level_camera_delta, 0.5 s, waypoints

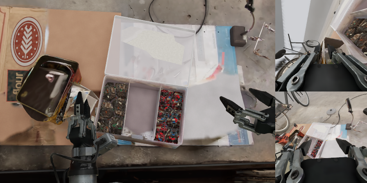R 261 623 215, -42 59 69, 91 26 33, 83. L -81 746 239, -7 0 100, 37 93 3, 23. Camera 849, 7 94 33, 100 -8 0

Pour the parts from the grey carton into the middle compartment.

R499500500500500500499 L500500500500500500482
